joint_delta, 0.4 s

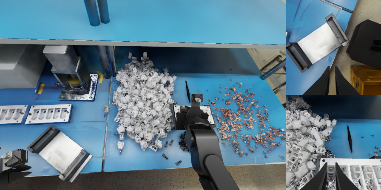R joints -35 23 31 -70 -30 -22 39, 635 -280 94, 82 -8 -57, -7 -100 5, 13. L joints 56 -47 -65 88 67 -34 -68, 452 205 133, 11 -32 -94, -94 -34 0, 9. Camera 432 -68 553, 50 -10 -86, -7 -99 8

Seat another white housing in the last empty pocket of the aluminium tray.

R506496501517497506480487 L500500500500500500500499
